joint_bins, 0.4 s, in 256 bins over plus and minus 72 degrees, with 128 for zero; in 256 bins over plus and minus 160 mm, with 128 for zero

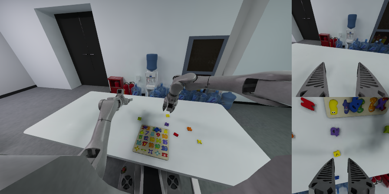R joints -2 -45 -96 -92 -32 16 63, 390 -161 77, 39 0 -92, 31 94 13, 51. L joints 68 0 0 -102 -1 55 1, 510 226 124, 89 0 -46, 0 -100 0, 119. Base. Camera -238 26 581, 87 0 -50, 0 -100 -1

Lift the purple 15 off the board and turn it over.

141 144 118 153 116 188 110 109 128 128 128 128 128 128 128 253 128 128 128
